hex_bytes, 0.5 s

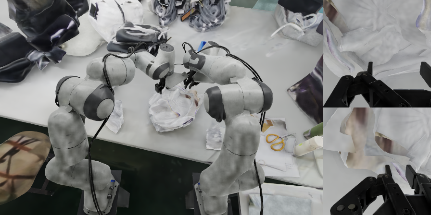R 185 977 726, -28 96 -10, -95 -29 -14, 29. L 32 942 674, 0 100 -1, -78 0 -63, 76. Camera 1104, 1 87 50, 100 -1 0

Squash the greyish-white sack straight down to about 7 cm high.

8806ED878A308C8B37126A50AD59218007F06B6201
